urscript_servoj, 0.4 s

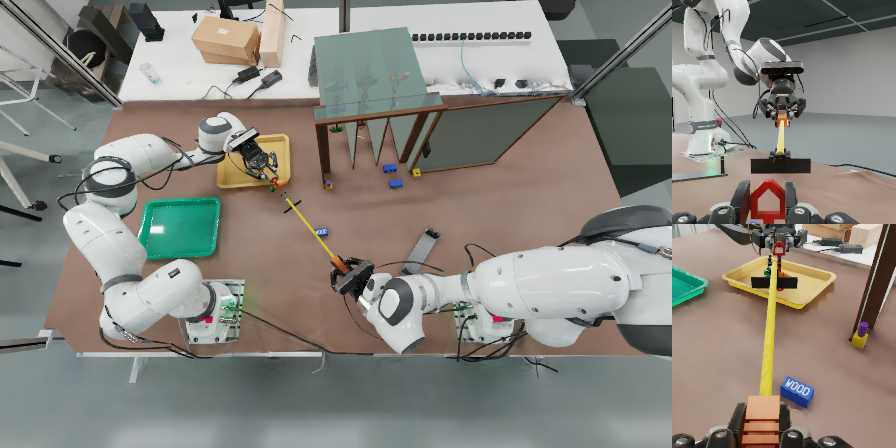R joints 73 2 18 -141 -99 135 136, 118 35 203, 67 52 -53, 62 -79 1, 22. L joints 40 71 -59 -89 -16 79 121, 438 276 200, -78 -62 2, -62 78 -1, 25. Camera -33 28 1051, 32 1 -95, -1 -100 -2
servoj([1.2697, 0.0344, 0.3142, -2.4638, -1.7262, 2.3591, 2.3703]) # right
rq_move(188) # right
servoj([0.6926, 1.2441, -1.0213, -1.5537, -0.2752, 1.3860, 2.1115]) # left
rq_move(181) # left

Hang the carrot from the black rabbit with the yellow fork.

rq_move(255) # right
servoj([0.7610, 1.1404, -1.0780, -1.7508, -0.3353, 1.4854, 2.1058]) # left
rq_move(255) # left
